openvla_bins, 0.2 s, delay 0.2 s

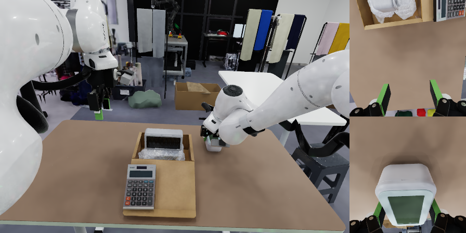R 188 112 968, -5 60 80, -100 -4 -3, 74. L -252 -14 687, -5 87 49, -2 49 -87, 72. Camera 588, 5 -87 -48

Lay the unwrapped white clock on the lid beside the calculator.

129 106 115 128 128 128 99 128 128 128 128 128 128 210
